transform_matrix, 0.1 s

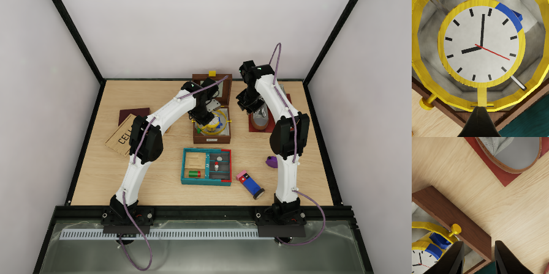R 422 -189 163, 10 2 -99, -71 -70 -8, 27. L 391 3 117, 13 -13 -98, -71 -70 0, 0. Camera -179 -1 961, 50 -1 -86, 0 -100 1
right matrix: 0.699 -0.707 0.103 0.422 -0.712 -0.702 0.015 -0.189 0.061 -0.084 -0.995 0.163; gripper: 0.027
left matrix: 0.690 -0.712 0.130 0.391 -0.700 -0.702 -0.127 0.003 0.182 -0.003 -0.983 0.117; gripper: 0.000

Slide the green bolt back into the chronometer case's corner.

right gripper: 0.026
left matrix: 0.701 -0.706 0.104 0.387 -0.698 -0.708 -0.108 0.005 0.150 0.003 -0.989 0.101
